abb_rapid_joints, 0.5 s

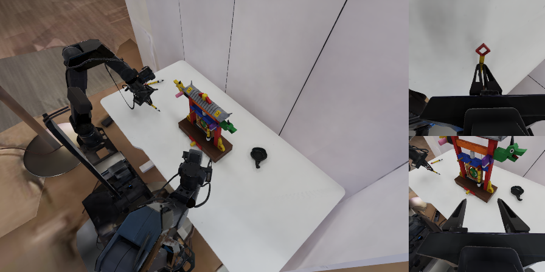R joints 23 78 -12 -43 14 -5, 260 -177 213, 73 56 -39, 61 -80 -1, 69. L joints -4 111 -48 11 2 -104, 324 311 65, 27 0 -96, 95 17 27, 8. Camera 30 -471 900, 37 43 -82, 76 -65 0
T_ROB_R: MoveAbsJ [23.0,78.2,-11.6,-42.6,14.3,-4.9], vmax, fine, tool0;
T_ROB_R: g_MoveTo 69.3;
T_ROB_L: MoveAbsJ [-4.5,111.3,-48.2,10.5,2.0,-104.4], vmax, fine, tool0;
T_ROB_L: g_MoveTo 7.8;

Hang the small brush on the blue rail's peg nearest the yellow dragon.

T_ROB_R: MoveAbsJ [22.2,77.8,-12.2,-41.5,15.0,-5.3], vmax, fine, tool0;
T_ROB_R: g_MoveTo 69.6;
T_ROB_L: MoveAbsJ [-21.1,108.3,-44.8,4.1,16.9,-101.8], vmax, fine, tool0;
T_ROB_L: g_MoveTo 0.0;
